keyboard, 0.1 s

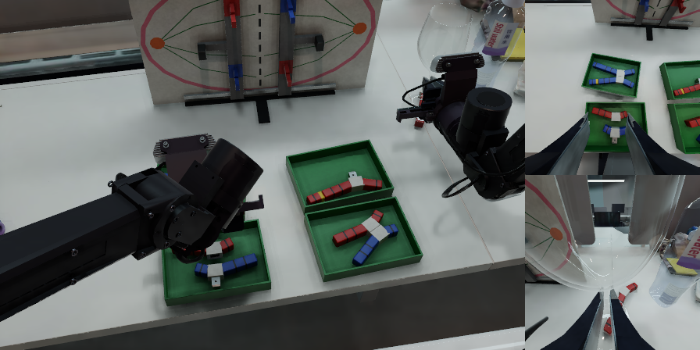R 293 618 677, -16 16 98, 99 0 16, 8. L -95 595 395, -12 78 62, 98 1 18, 50. Camera 715, 0 79 61, 100 0 0

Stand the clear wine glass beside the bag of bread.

R> d19 f1 s5 e2 x8
